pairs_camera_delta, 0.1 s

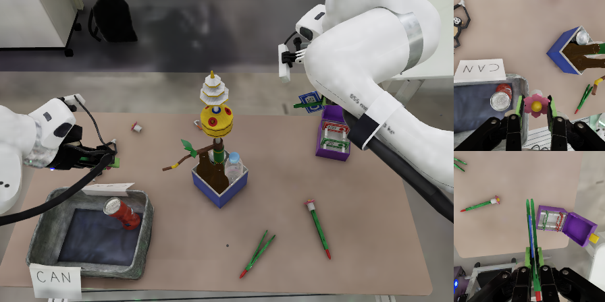R 226 -119 731, 11 41 91, -4 -91 41, 9. L -273 29 754, 39 22 90, 92 -13 -37, 33. Camera 952, 0 -51 -86

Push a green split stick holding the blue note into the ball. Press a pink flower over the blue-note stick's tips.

R: position x=-15 y=+10 z=-14 rotation rx=+2.0 ry=-6.4 rz=+1.6 grip=-9 | L: position x=+29 y=-2 z=-27 rotation rx=+1.4 ry=+1.8 rz=-1.6 grip=-33
